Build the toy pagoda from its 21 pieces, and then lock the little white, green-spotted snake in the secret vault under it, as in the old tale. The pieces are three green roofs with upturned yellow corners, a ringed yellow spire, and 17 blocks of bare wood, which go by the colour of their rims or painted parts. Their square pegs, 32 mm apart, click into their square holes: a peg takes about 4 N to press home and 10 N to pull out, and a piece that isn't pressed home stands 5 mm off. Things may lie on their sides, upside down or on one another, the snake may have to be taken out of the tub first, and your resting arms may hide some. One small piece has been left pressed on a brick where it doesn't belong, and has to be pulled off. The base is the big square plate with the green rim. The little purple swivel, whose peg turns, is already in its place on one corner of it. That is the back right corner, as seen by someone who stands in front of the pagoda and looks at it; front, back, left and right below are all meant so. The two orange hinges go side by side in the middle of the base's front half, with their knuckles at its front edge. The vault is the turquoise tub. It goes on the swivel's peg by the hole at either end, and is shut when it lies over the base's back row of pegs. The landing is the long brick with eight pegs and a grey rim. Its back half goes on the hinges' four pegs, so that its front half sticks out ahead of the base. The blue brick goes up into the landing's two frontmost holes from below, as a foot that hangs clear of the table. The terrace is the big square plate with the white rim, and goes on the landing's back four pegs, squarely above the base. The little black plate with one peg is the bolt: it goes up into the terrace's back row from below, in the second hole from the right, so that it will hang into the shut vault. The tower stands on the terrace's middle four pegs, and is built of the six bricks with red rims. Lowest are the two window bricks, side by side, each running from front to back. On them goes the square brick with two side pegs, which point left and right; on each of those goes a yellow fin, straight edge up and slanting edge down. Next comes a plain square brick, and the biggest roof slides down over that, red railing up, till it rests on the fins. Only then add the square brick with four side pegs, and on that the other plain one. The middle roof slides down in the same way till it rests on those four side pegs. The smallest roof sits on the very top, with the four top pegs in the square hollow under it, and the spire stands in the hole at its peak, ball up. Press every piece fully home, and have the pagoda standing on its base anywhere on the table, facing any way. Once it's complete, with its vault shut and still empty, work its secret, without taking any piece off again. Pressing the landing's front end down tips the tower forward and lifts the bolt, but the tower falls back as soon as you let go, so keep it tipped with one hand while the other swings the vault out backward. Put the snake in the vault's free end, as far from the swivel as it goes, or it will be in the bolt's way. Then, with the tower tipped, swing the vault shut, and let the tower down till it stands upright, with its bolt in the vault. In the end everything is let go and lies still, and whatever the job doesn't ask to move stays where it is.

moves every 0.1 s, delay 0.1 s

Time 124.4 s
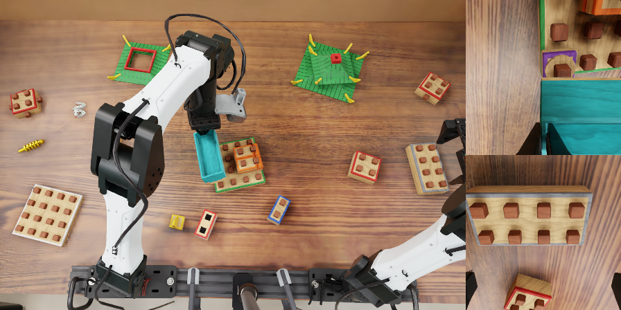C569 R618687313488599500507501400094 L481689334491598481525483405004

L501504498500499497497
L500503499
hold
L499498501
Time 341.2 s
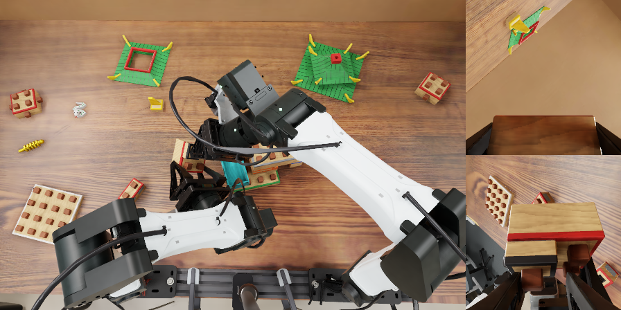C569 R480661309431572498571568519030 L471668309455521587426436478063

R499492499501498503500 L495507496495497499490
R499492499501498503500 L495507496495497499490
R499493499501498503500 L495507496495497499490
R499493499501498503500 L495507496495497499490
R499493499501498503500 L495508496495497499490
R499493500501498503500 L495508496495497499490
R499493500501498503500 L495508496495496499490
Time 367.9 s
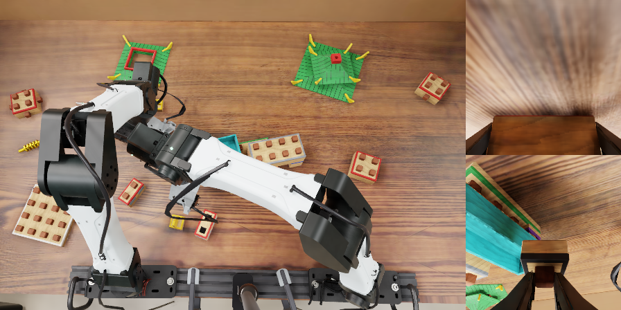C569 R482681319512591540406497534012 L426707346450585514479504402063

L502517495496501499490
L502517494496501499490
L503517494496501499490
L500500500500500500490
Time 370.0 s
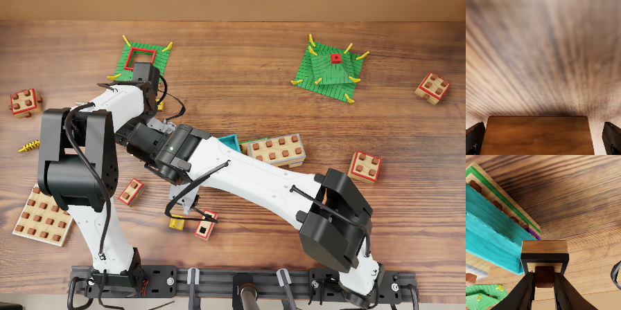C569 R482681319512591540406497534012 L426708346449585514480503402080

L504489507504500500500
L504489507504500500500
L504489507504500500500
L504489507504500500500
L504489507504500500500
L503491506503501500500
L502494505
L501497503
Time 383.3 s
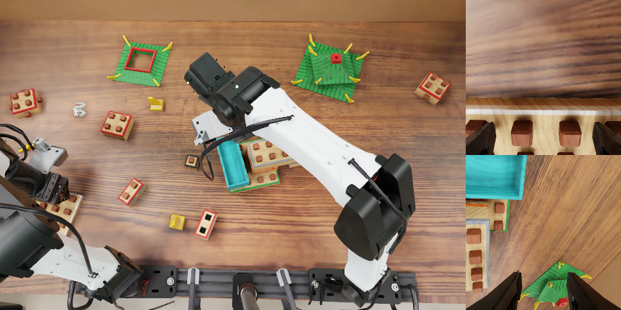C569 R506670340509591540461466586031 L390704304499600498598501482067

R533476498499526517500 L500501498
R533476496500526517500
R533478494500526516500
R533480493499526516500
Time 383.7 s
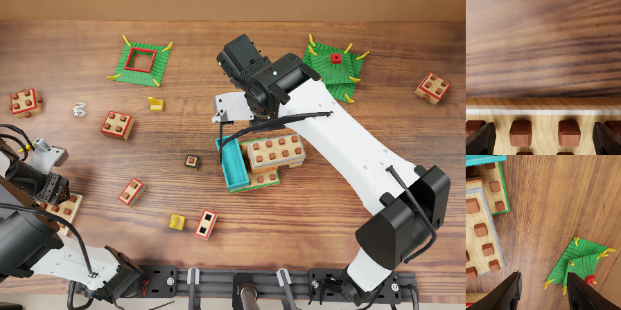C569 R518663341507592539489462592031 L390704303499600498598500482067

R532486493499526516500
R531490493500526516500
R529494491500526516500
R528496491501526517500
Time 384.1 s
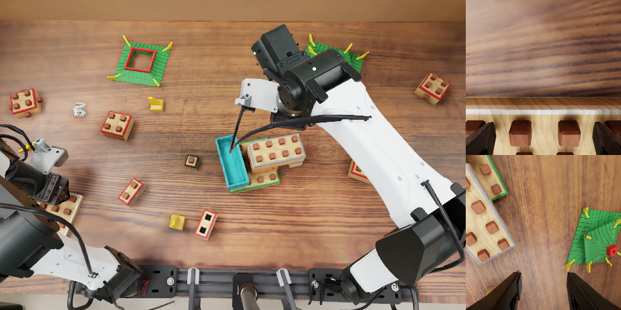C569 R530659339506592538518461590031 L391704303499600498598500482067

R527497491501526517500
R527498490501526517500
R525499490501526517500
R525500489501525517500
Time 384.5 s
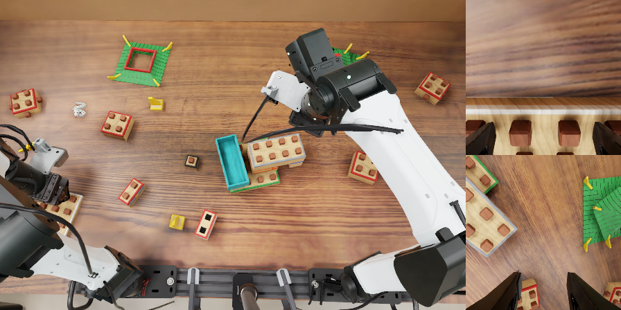C569 R541660336504592539545463581031 L390704303499600498598500482067

R524501488502525517500
R523501488502525517500
R521502487502526517500
R521502487502526517500
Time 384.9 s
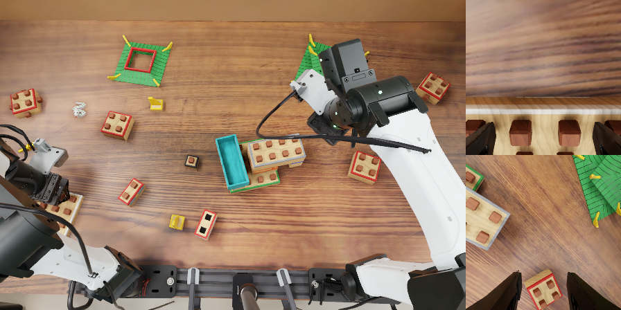C569 R550661332502591541569469566031 L390704303499600498598500482067

R520504486501526517500
R519504486502525517500
R518505485502525517500
R517505485502525517500
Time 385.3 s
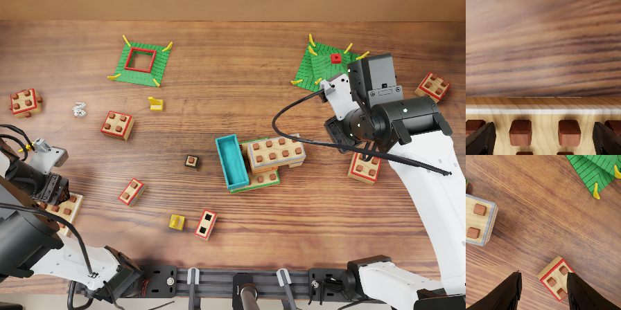C569 R558663327501590543587477545031 L390704303499600498598500482067

R510503490502518513500
R507503491502516513500
R507504491502516512500
R508504490502516512500
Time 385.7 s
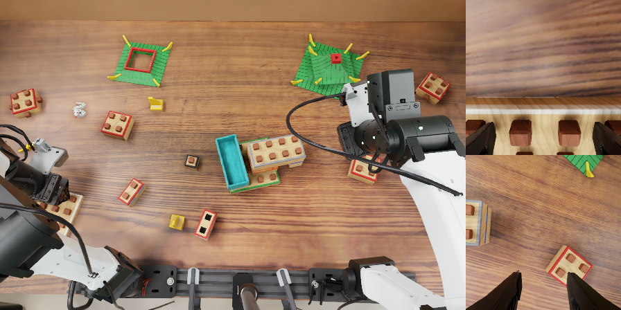C569 R563665324501589545595486526031 L390704303499600498598500482067

R504501493502512509500
R503501494501510509500
R503502495501509508500
R504502494502510508500
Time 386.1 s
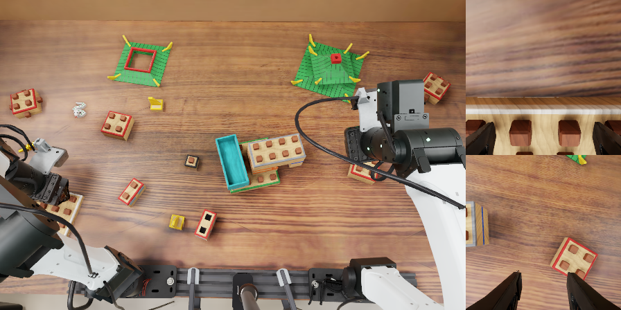C569 R566667321500589546599492515031 L390704303499600498598500482067

R504502494502510508500
R504501494502510508500
R503501495502509508500
R500501497501506506500
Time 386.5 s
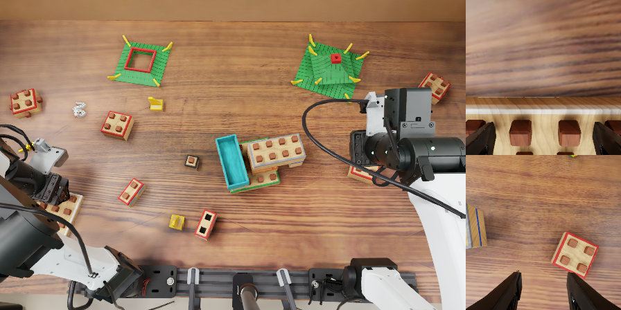C569 R568668319501588548600496506031 L390704303499600498598500482067

R499500498501504505500
R498499499501502504500
R498499499501502504500
R498499499501502504500
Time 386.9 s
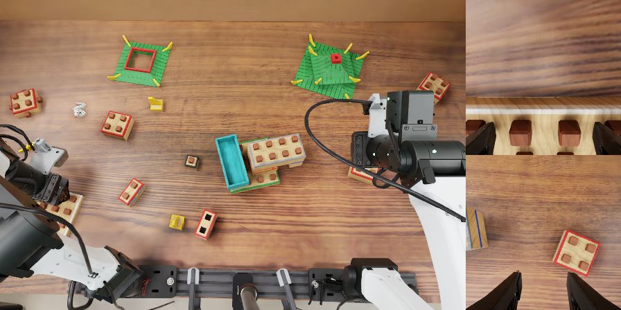C569 R568668319500588548600498503031 L390704303499600498598500482067

R498499499501502503500
R498499499501502503500
R499498499501502503500
R499499499501501503500
R499498499501501503500
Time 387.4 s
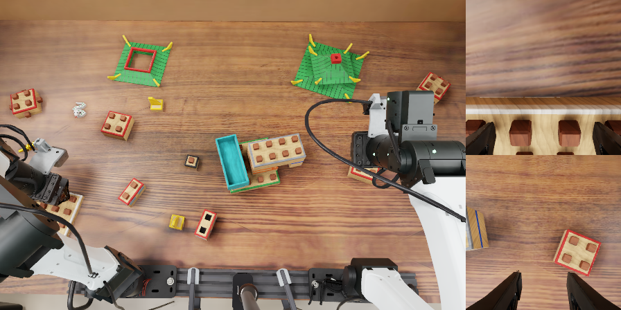C569 R568668319500588548600498502031 L390704303499600498598500482067

R499498499501501503500
R498498499501501503500
R498498499501501503500
R498498499501501503500
R498498499501501503500
R498498499501501503500
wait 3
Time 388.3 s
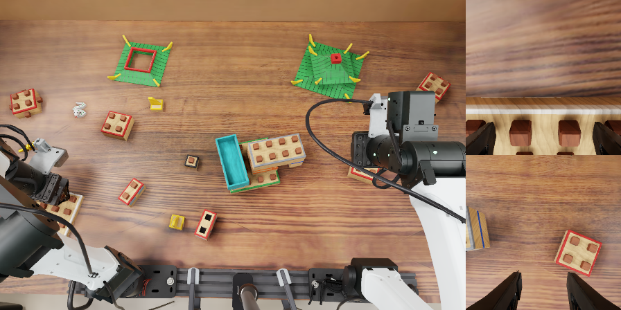C569 R568668319499588548600499502031 L390704303499600498598500482067

hold
hold
L500500500500499499460
L500500500500499499460
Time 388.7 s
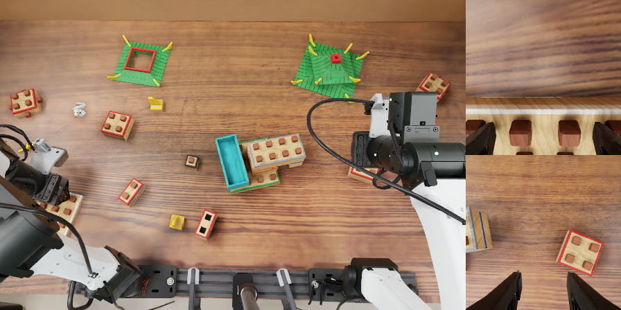C569 R567668318498587549600501501031 L390704303499600498598500482056

L500499500500500500460
L500499500500500500460
L499499500500500500460
hold
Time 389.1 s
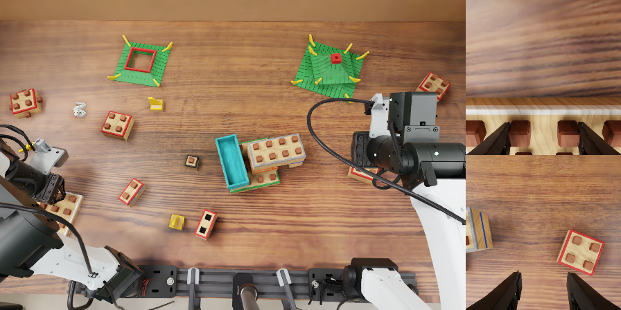C569 R567668318498587549600501501031 L391704303499600498598500482045

L500485500
L499472500
L503460510501505501490
L501451524504510505490
L506457537507517507490
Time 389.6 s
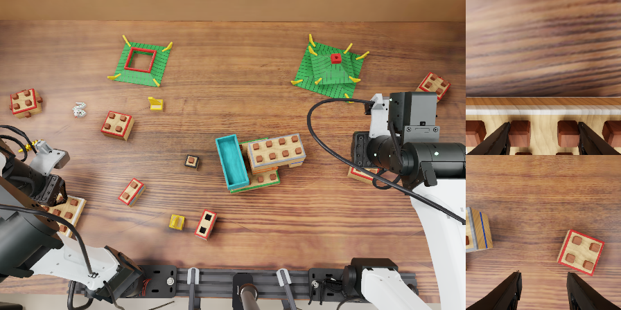C569 R567668318498587549600501501031 L394700301505600492598493481045

L515466543507522506490
L523476540505525504490
L526478538505525503490
L516481528505518503490
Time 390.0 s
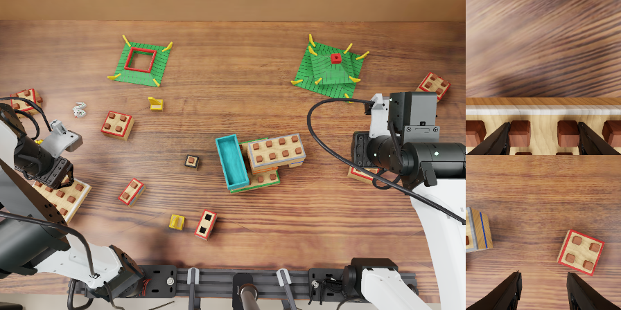C569 R567668318498587549600501501031 L401694310502600493592496460045

L518482528505518503490
L523482530504520502490
L519483526504517502490
L521484527504518502490
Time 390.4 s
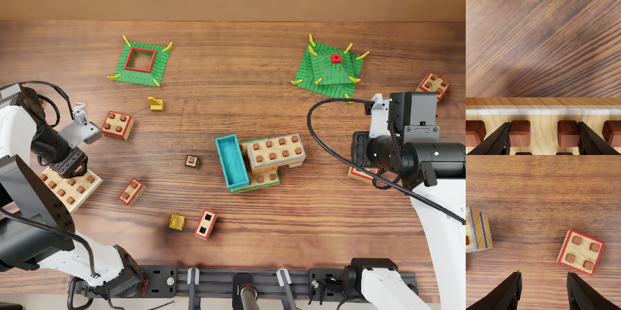C569 R567668318498587549600501501031 L408692316500600494582497443045

L527485526504520501490
L521486523504517501490
L525486523504518501490
L530486524503520501490
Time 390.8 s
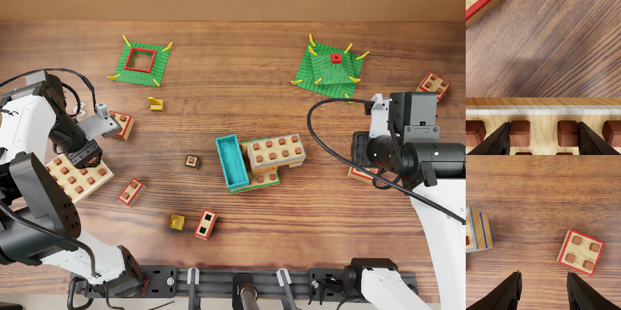C569 R567668318498587549600501501031 L416691321499600495571497429045

L525487522503517500490
L528487521503518500490
L532486520503520500490
L527487518504517500490
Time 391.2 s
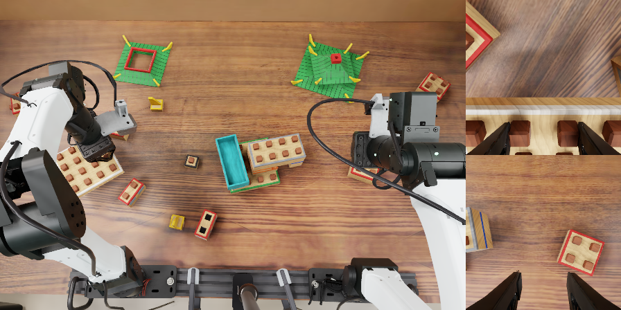C569 R567668318498587549600501501031 L424690324498600495557497418045

L530486519504519500490
L534486518503520500490
L529487517504517500490
L532487515504518499490
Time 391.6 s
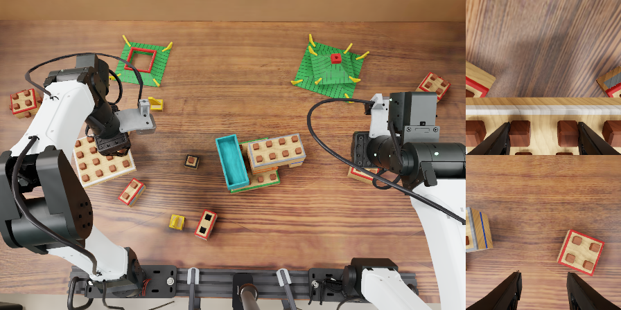C569 R567668318498587549600501501031 L434689327498600495540496408045

L536486514503520499490
L530486513503517499490
L535487512504518499490
L538486510503520499490
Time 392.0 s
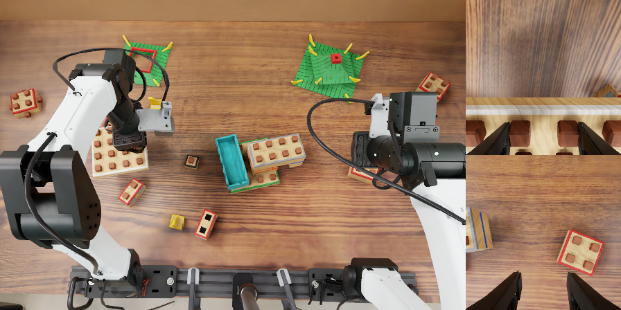C569 R567668318498587549600501501031 L443688328497600496523496403045

L532487509503517499490
L535487508503518499490
L538486506503519498490
L533487506503517498490
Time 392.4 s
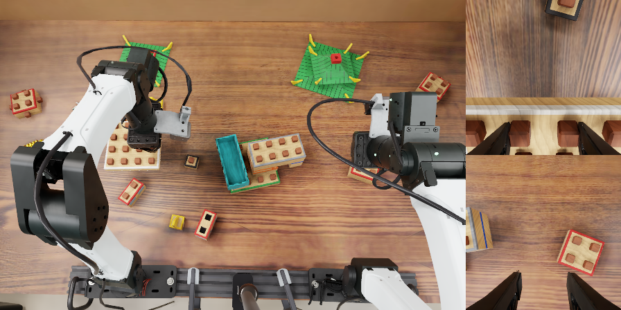C569 R567668318498587549600501501031 L453687327496600495505496400045

L532491506504516498490
L530494505503515498490
L530496504503514498490
L524496505503511498490
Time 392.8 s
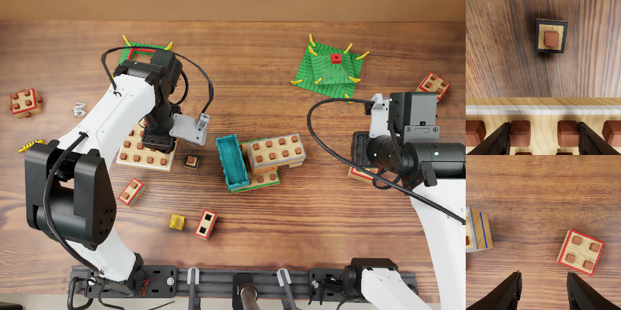C569 R567668318498587549600501501031 L461687326496600496489495401045

L516498507503507498490
L511501507503505498490
L509504506502504498490
L508504503501503498490
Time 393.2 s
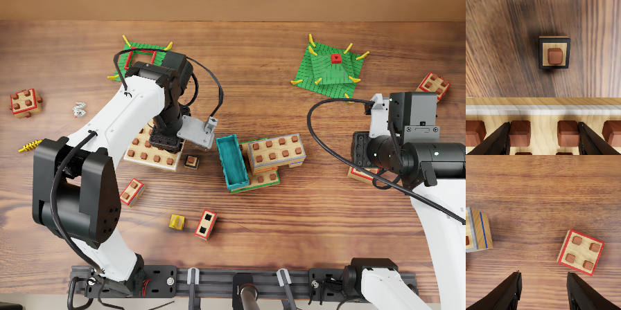C569 R567668318498587549600501501031 L464689328496600498484497401045

L507506500500503499490
L507507499500503499490
L507507499
L507505499
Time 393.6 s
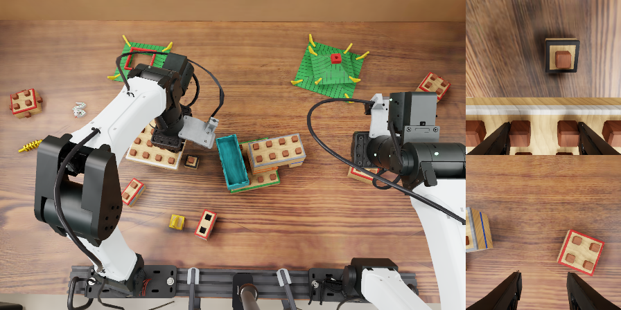C569 R567668318498587549600501501031 L465691329496600499483498401045

L507502499
L507500499
L507499499
L507499499
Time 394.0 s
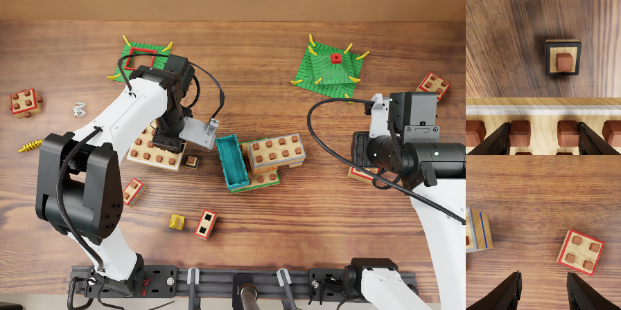C569 R567668318498587549600501501031 L465692328496600498483498401045

L505499499
L503499499
L502499500
L502499500
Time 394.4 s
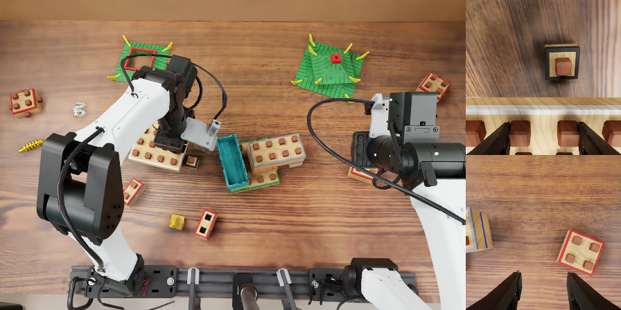C569 R567668318498587549600501501031 L466692328496600498481498402045

L502499500
L502499500
L502499500
L502499500
L502499500
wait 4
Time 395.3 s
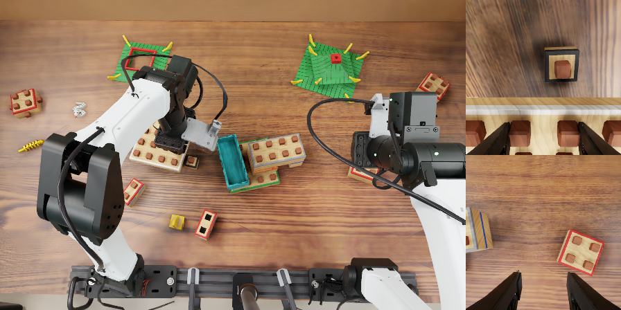C569 R567668318498587549600501501031 L466692328497600498481498402045

hold
L507500499501499500490
L512500498501498499490
L513500497
L510503497501496500490
L508505497501496500490
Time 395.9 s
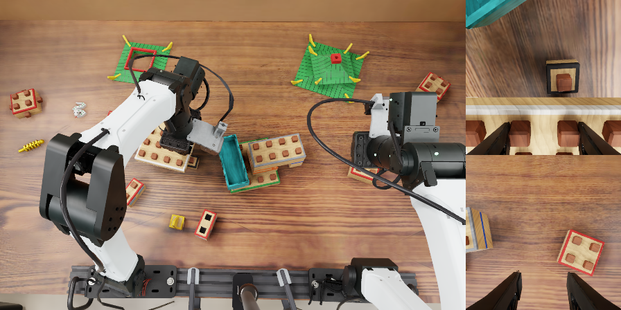C569 R567668318498587549600501501031 L470692328498600499479499402045

L506506496501496500490
L505505496500496500490
L502506497500496500490
L501507499500496500490
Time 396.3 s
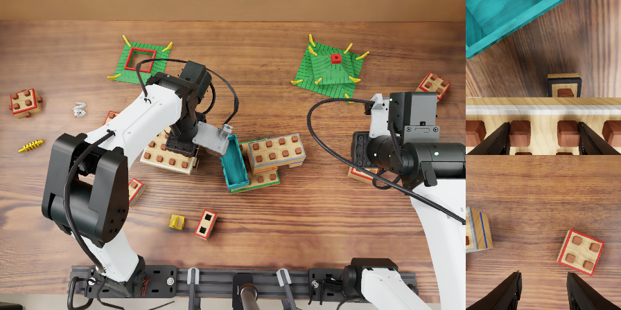C569 R567668318498587549600501501031 L473694327498600501480500402045

L499508498500497501490
L499506498499497501490
L498505497499497501490
L498504498
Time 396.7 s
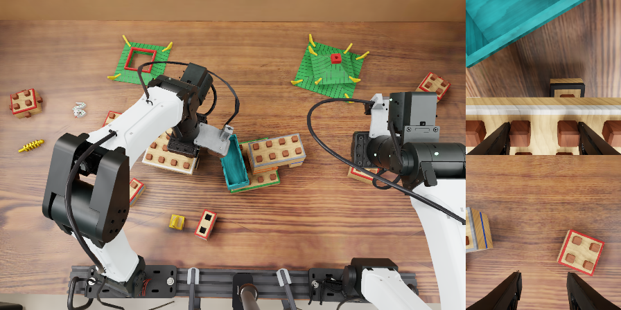C569 R567668318498587549600501501031 L473695327499600501481501402045

L498503498
L498502499
L498502499
L498502499
L498502499
L498502499
L498502499
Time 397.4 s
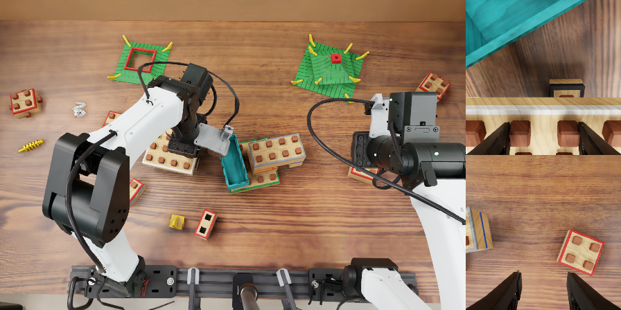C569 R567668318498587549600501501031 L473696327499600501482501402045

L498502499
L498502499
L498501499
hold
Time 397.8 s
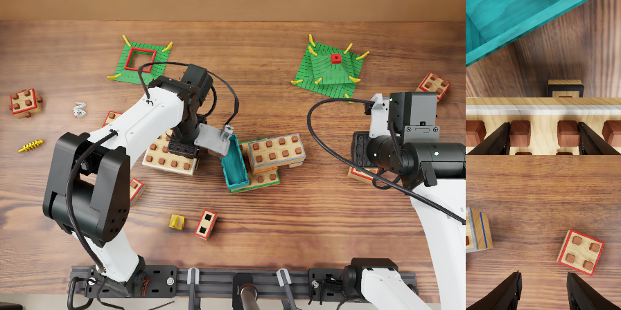C569 R567668318498587549600501501031 L473696327498600501484500401045

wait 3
L499501501
L499501500499501500490
L498502500
L498502500
hold
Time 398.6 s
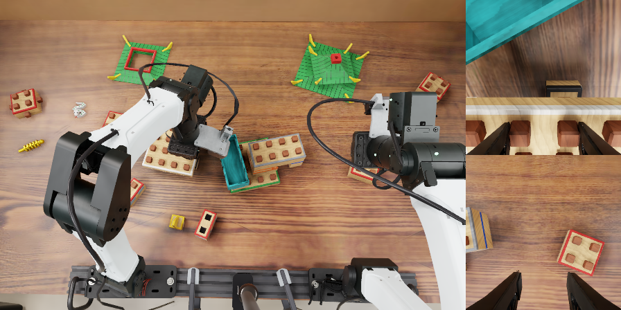C569 R567668318498587549600501501031 L473697326498600500484499401045

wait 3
L499500501
L498500502
L499500501
L499499502
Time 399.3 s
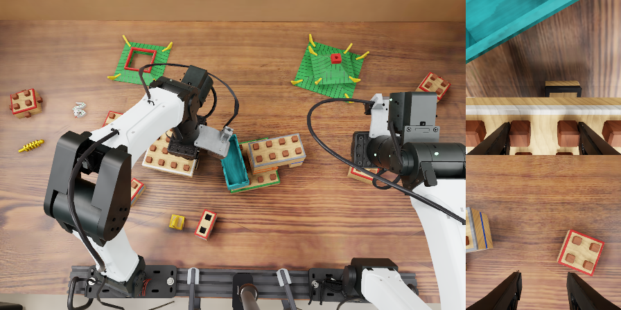C569 R567668318498587549600501501031 L473697326498600499483499401045

L499500501
L499501501500499500490
L498502501499499500490
L498503500
L498504500499500501490
L498503500499499501490
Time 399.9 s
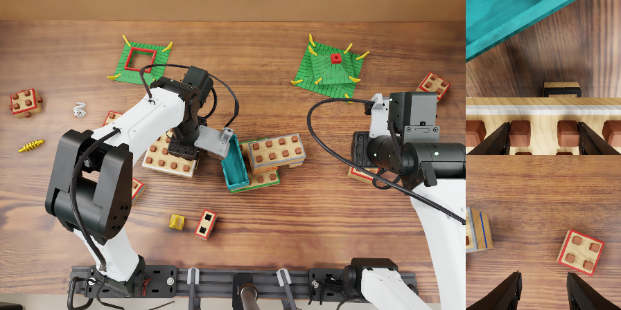C569 R567668318498587549600501501031 L473698326497600498483498402045

L498504500
L498503500499499501490
L498502501
L498501501
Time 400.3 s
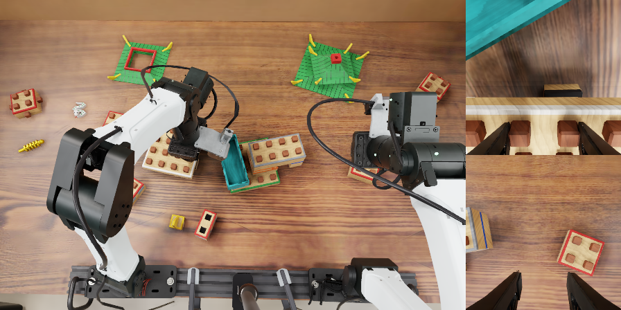C569 R567668318498587549600501501031 L473699326497600497483497402045

hold
L498501501
L498501501
L498501501
hold
L499501501
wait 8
L500499502
L500499502
L500499502
L500499502
L500499502
L500499502
L500499502
hold
hold
L499501499499500500490
L498504498
L498505498
L497507495497500501490
L497510493496500501490
L497510493496500501490
L497510493496500501490
L497510493496500501490
L497510493496500501490
L497510493496500501490
L497510493496500501490
L497510493496500501490
L497510493497500501490
L497510493497500501490
L496511492496500501490
L496513491495500502490
L495515490495500502490
L495516489494500502490
L495516489495501502490
L495516489496501501490
L495516489497501501490
L495516488
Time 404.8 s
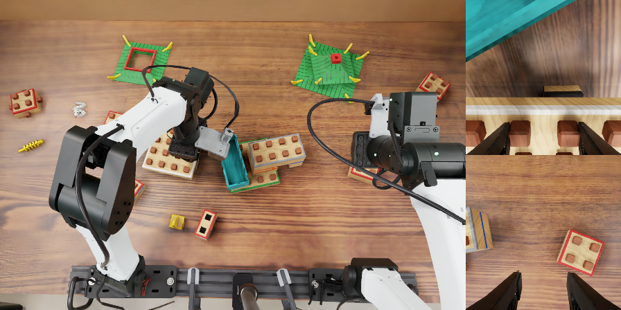C569 R567668318498587549600501501031 L473699326497600496483496402045

L495515487497501501490
L494514487496501501490
L494514487496501501490
L495514487496501502490
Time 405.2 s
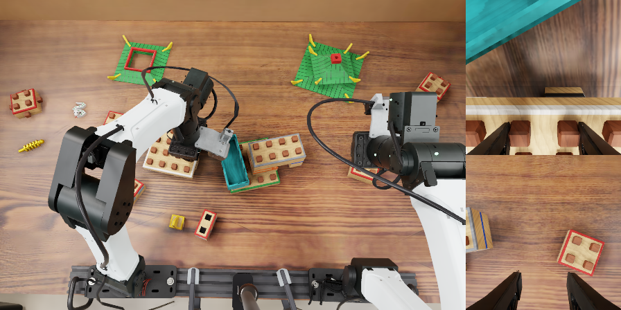C569 R567668318498587549600501501031 L473700326497600498483497401045

L495514487496501502490
L495514487496501501490
L494514487496501501490
L494514487496501502490
R513500500500505500500 L497507494498500501490
R525501500500511500500 L499499501500500500490
R536501498500515500500 L498499501499500497490
R540501496500517500500 L497499501499500493490
R531501496500513500500 L497499501499500493490
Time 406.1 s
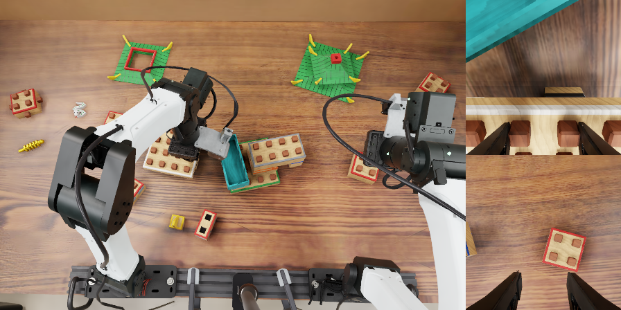C569 R576668317505587549599501488031 L473700326499600497484497401045

R531501494500513500500 L497499500499501492490
R535501492500515500500 L497499500499502491490
R530501492500513500500 L497499500499503492490
R516501495500507500500 L499500499500504494515
